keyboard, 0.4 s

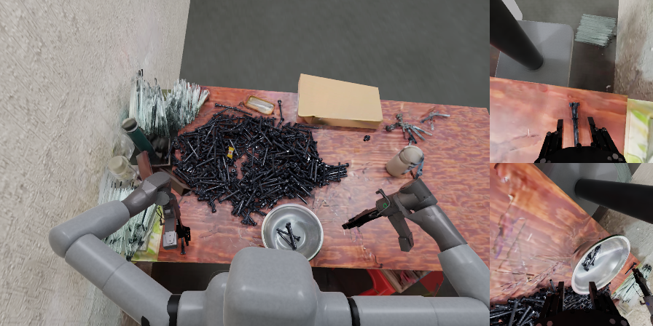R 352 1044 290, -51 86 -7, -70 -46 -54, 38. L -257 1178 251, 8 86 -50, -98 0 -17, 38. Camera 1217, -1 89 45, 100 1 0

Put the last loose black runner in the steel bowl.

L> d1 f13 w1 x7
